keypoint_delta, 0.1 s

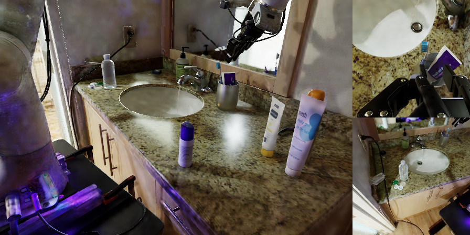R 194 166 819, -31 83 47, 74 -10 66, 30. Camera 379, 1 44 90, 100 -1 0

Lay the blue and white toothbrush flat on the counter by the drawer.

R497509504505500502498501497
